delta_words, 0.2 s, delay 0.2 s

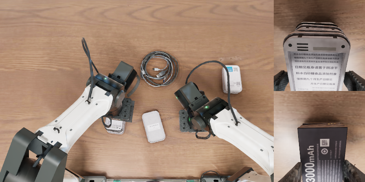R 167 848 181, 0 99 13, 100 0 1, 47. L -84 817 203, 0 100 0, 99 0 -14, 60. Camera 890, -2 95 33, 100 2 0

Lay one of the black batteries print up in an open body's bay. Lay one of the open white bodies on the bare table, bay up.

R left 2 up 12 away 3 tipaway 2 tipleft 2 close 10 L right 1 up 12 away 1 tipaway 2 tipright 1 close 10
